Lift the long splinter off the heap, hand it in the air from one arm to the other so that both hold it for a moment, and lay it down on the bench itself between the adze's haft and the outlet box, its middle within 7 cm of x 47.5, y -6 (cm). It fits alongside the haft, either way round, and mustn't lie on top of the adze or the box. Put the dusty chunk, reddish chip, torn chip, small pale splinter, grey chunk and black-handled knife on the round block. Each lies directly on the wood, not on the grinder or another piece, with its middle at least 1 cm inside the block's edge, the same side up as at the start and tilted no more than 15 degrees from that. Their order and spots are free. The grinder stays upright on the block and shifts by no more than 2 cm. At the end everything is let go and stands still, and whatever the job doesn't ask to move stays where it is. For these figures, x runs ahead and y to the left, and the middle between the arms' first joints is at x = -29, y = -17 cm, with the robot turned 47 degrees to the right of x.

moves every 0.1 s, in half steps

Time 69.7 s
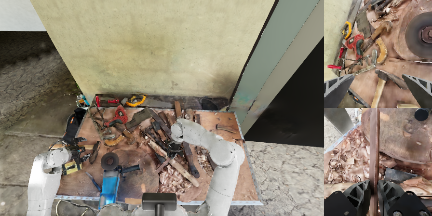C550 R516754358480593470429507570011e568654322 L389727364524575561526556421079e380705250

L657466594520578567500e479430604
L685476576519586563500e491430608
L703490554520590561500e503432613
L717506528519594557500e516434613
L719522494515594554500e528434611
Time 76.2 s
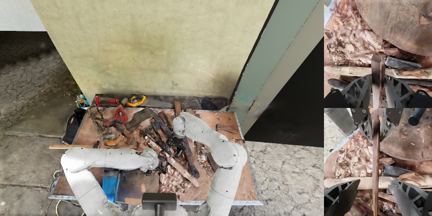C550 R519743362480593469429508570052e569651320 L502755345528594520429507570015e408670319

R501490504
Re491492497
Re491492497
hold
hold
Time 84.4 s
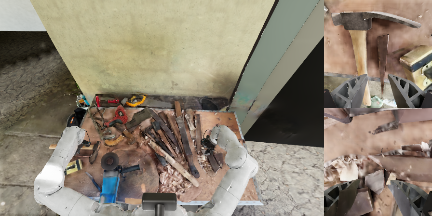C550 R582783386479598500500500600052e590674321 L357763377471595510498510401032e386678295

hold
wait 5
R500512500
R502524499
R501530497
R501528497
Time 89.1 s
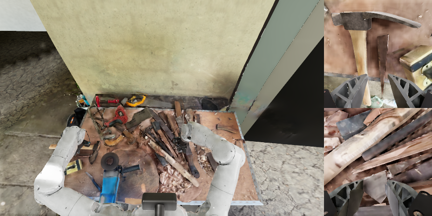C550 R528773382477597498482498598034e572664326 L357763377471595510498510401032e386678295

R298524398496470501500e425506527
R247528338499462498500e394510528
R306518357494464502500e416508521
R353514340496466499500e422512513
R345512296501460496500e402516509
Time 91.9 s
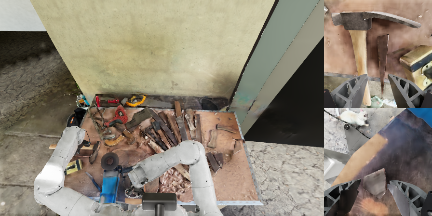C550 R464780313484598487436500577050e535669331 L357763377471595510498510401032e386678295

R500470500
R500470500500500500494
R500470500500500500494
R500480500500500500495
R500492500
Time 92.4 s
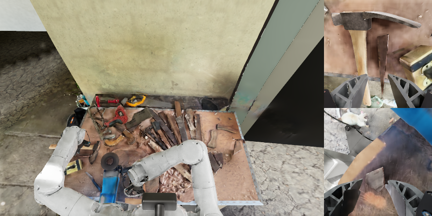C550 R464774313484598487436500577044e537665330 L357763377471595510498510401032e386678295

hold
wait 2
R506502506500504500500e506498500
R525506525501514502500e528496501
R552512548501530504500e556492505
R580516564502546506500e583490502
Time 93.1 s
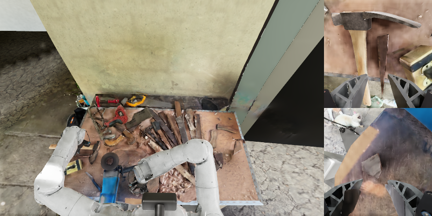C550 R468775318481598489445499584044e543664330 L357763377471595510498510401032e386678295

R605520569502558506500e602488496
R624522565499566504500e614492488
R639524551499570503500e621496477
R645524533498574501500e620502469
R642524508495572497500e613508461
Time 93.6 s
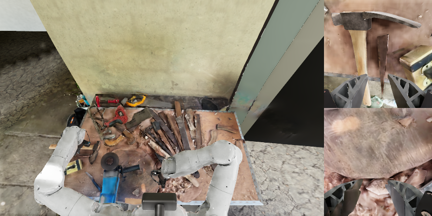C550 R503781333475597506510497599044e573663325 L357763377471595510498510401032e386678295

R628522488494564496500e601512456
R605520474494554496500e583514458
R579514470492542496500e562512465
R546508479495524497500e537508477
R516504493500508500500e514504491
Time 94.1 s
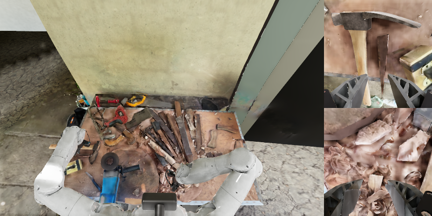C550 R524785328482598509546500589044e590666317 L357763377471595510498510401032e386678295

hold
hold
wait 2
R500512500
R499524498500498500500
R503532495497496499500
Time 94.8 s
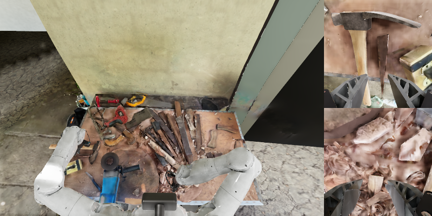C550 R524788328481598510545500589044e590667318 L357763377471595510498510401032e386678295

R503530495497496499500
R501522496
R501516496
R499510498500500500494
R499504498500500500494
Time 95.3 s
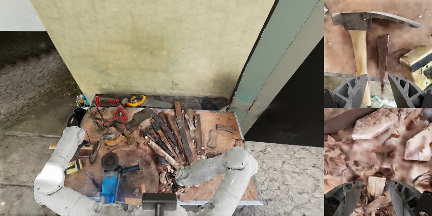C550 R524792328481598509544500590040e589670320 L357763377471595510498510401032e386678295

R499502498500498500488
R500502500500498500488
R502502499500500500488
R502502499500500500488
R499500498500500500488
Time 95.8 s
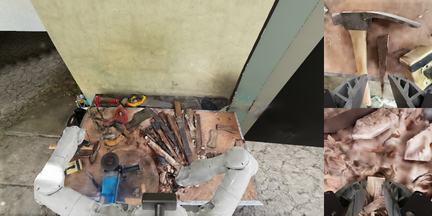C550 R524792328481598509544500590025e589670320 L357763377471595510498510401032e386678295

R499500498500500500494
R500500500500500500494
R500488500500500500494
R500476500500500500504
R499470503
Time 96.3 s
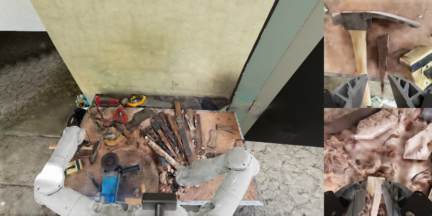C550 R524789328482598509544500590025e589668319 L357763377471595510498510401032e386678295

R499468503
R499478503
R499476503
R498472501
R497468505
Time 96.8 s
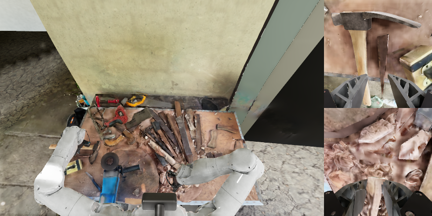C550 R524783327482598509544500590025e591664316 L357763377471595510498510401032e386678295

R499468504
R499476503
R499488503
R499496503
hold
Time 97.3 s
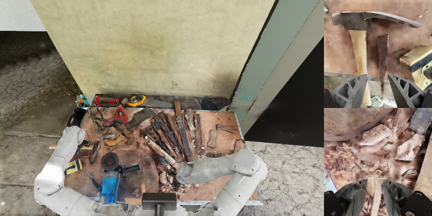C550 R524780328481598509544500590025e591661314 L357763377471595510498510401032e386678295

hold
R497498505e493496504
R487498517499496498500e473488515
R471498535503492495500e444480529
R453496549504488494500e418474539
R430494550503484495500e395472540
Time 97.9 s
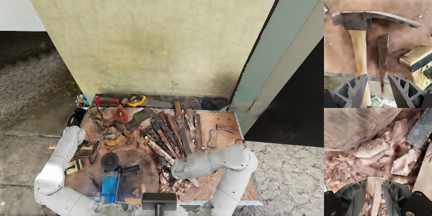C550 R519779333483598509539499592025e582658318 L357763377471595510498510401032e386678295

R404492548504480494500e378474538
R381494535504478499500e367482531
R366496514503476501500e363488519
R362500497501476502500e366496508
R364502477497478505500e375502499
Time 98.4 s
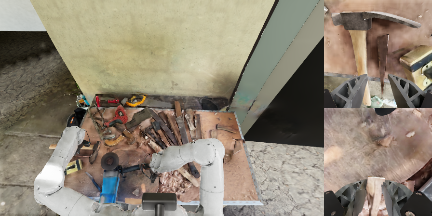C550 R485778338482598506520498598025e548654325 L357763377471595510498510401032e386678295

R380506468497480505500e394506492
R407506467499484503500e421508490
R444504476499490503500e451508493
R477502488e482504497
R495500497
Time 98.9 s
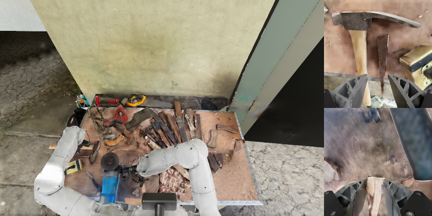C550 R469779333479598502510500599025e532655323 L357763377471595510498510401032e386678295

hold
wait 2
R498510501
R498518501
R500516500
R500512500
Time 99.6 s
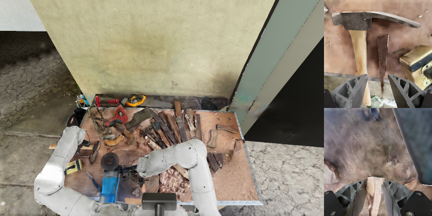C550 R469781333479598502510500599025e532657324 L357763377471595510498510401032e386678295

R501510502e511520515
R503508501500500500514e513518515
R499502496498500501512
R497500499500500500507
hold
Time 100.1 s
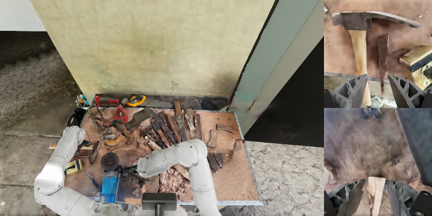C550 R469782333479598502510500599036e533658326 L357763377471595510498510401032e386678295

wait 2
R500488500
R500476500
R501470502
R501468502
R501468502
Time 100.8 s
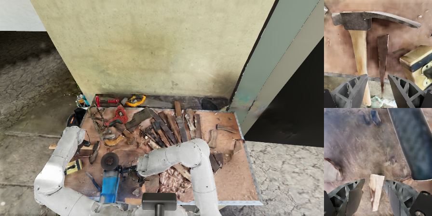C550 R469776333479598502510500599036e535655324 L357763377471595510498510401032e386678295

R499480503e513494500
R501494502e509502503
hold
hold
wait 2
R502498506501504502500e509504503
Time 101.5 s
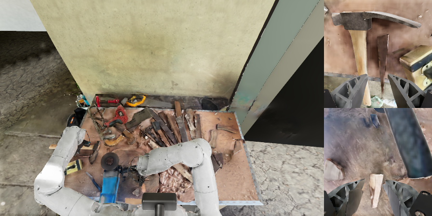C550 R469775333479598503511499599036e538655325 L357763377471595510498510401032e386678295

R508498525500518506500e532512513
R521498544501536510500e561524524
R543502560501548510500e587538528
R568512560499556509500e604550527
R591524554495562504500e611558518
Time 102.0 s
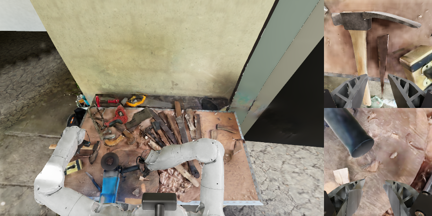C550 R481776348476596514549499587036e555663329 L357763377471595510498510401032e386678295

R607532539491562499500e606562510
R609534523492554494500e594556499
R592532506491542492500e573546493
R556522497492526496500e544530494
R520508498497510499500e518512496
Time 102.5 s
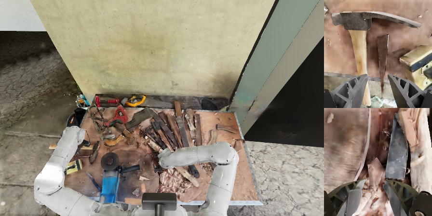C550 R503783352487598516577500564036e574674330 L357763377471595510498510401032e386678295

hold
hold
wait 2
R499512498
R499524498
R501532497
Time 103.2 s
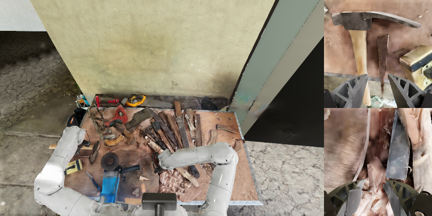C550 R502785352487598516577500563036e574676330 L357763377471595510498510401032e386678295

R501532497e475492506
R501532497e468486506
R506518504
R506512504
R501510504
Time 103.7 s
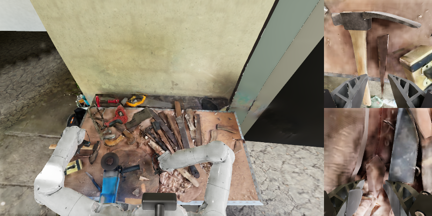C550 R502791352487598516577500563036e569675331 L357763377471595510498510401032e386678295

R502508499500500500494e484486501
R500504500500500500494e484484501
R504498505502498499488
R503500503500500500488
R503500503500500500488
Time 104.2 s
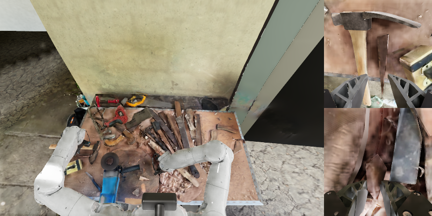C550 R502792351486598516577500564021e568674332 L357763377471595510498510401032e386678295

R503500501500500500488
R503500501500500500494
R501500502500500500494
R501488502500500500494
R500476500500500500504
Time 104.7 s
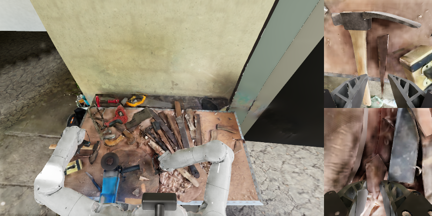C550 R503790352487598516577500563021e568673331 L357763377471595510498510401032e386678295

R498468501
R498468501e494466489
R499478503e489472493
R499478504
R500474500
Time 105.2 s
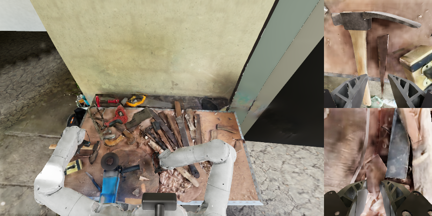C550 R503784352487598516577500563021e568667329 L357763377471595510498510401032e386678295

R498470501
R498468501
R498478501
R498490501
hold
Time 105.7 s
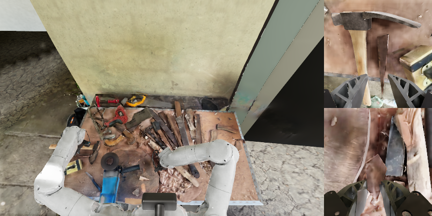C550 R503779352487598516577500563021e568664328 L357763377471595510498510401032e386678295

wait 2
R470494459500488500500e484498503
R419484367500460500500e451494510
R396476290498438501500e427494513
R428478311498446501500e436496510
R472490408498474501500e470500504
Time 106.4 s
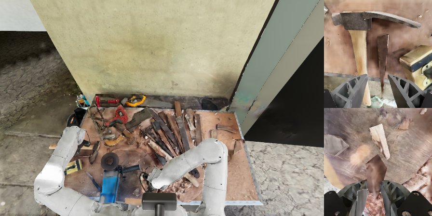C550 R487775319482598511552500585021e558662329 L357763377471595510498510401032e386678295

R493500477500494500500
hold
hold
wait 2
R500512500
R500522500
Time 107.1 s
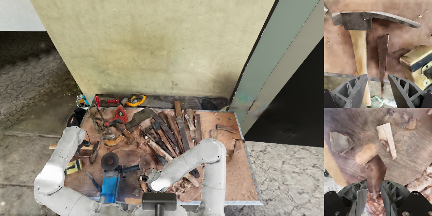C550 R487776318482598511551500586021e557663330 L357763377471595510498510401032e386678295

R501528497
R501526497
R502524499
R502520499
R502514499
